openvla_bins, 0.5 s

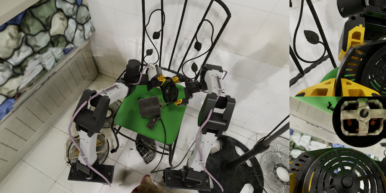R 146 -22 885, -88 22 43, 11 96 -25, 93. L 98 -90 894, 96 -4 28, 17 89 -43, 4. Camera 919, 1 -52 -86

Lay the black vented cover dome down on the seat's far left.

135 120 138 183 133 82 144 93 126 116 102 98 110 0
